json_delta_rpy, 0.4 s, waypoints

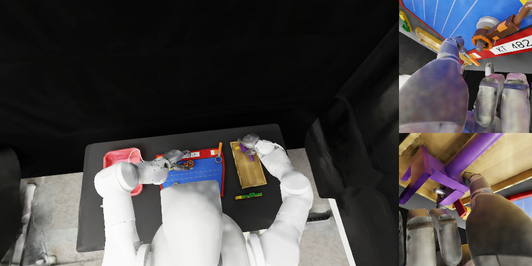R 540 -298 26, 10 6 -99, -96 -24 -12, 48, tips -54 -66 199, -51 -125 199, -26 -77 96, -8 -80 90, 10 -87 79. L 465 35 77, -5 -48 -87, 99 -13 1, 59, tips -54 62 197, -53 131 197, -25 79 99, -6 81 93, 14 87 83. Camera 62 -8 1295, 43 -3 -90, -9 -100 -1

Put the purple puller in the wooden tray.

{"right": {"position": {"x": 1.5, "y": 0.1, "z": -2.2}, "rotation": {"roll": 0.2, "pitch": -0.1, "yaw": 0.0}, "grip": 0.00}, "left": {"position": {"x": 0.1, "y": 0.1, "z": 0.0}, "rotation": {"roll": -0.1, "pitch": 0.0, "yaw": -0.1}, "grip": 0.63, "thumb": {"thumb_x": 0.0, "thumb_y": 0.1, "thumb_z": 0.0}, "index": {"index_x": 0.3, "index_y": -0.8, "index_z": -0.1}}}
